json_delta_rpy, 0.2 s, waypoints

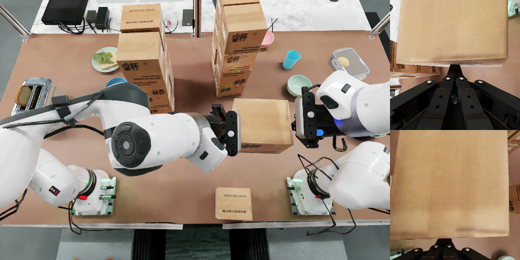R 110 -250 503, 24 21 -95, 97 1 24, 0. L 122 -76 492, 38 -55 -74, -89 0 -46, 1. Camera -96 15 1025, 36 1 -93, 0 -100 -1

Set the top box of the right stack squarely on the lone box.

{"right": {"position": {"x": -32.7, "y": 14.4, "z": -24.9}, "rotation": {"roll": 4.1, "pitch": -0.9, "yaw": -0.1}}, "left": {"position": {"x": -40.6, "y": -10.6, "z": -7.8}, "rotation": {"roll": -2.4, "pitch": -1.0, "yaw": -1.1}, "grip": 0.00}}
